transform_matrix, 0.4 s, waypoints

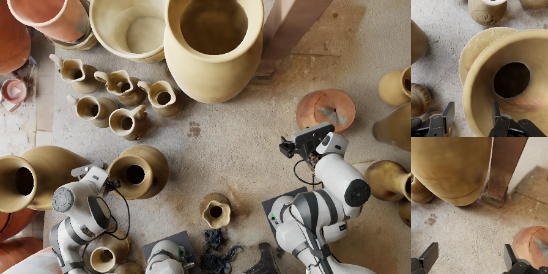R 352 -355 592, 49 0 -87, 0 -100 0, 89. L 401 353 440, -3 -6 -100, -8 -100 6, 55. Camera 410 -59 1612, 4 0 -100, -35 -94 -1
right matrix: 0.869 0.001 0.495 0.352 -0.001 -1.000 0.005 -0.355 0.495 -0.005 -0.869 0.592; gripper: 0.089
left matrix: 0.997 -0.076 -0.031 0.401 -0.078 -0.995 -0.059 0.353 -0.026 0.061 -0.998 0.440; gripper: 0.055

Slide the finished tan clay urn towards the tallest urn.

right gripper: 0.090
left matrix: 0.997 -0.078 -0.008 0.414 -0.078 -0.995 -0.058 0.353 -0.004 0.058 -0.998 0.422
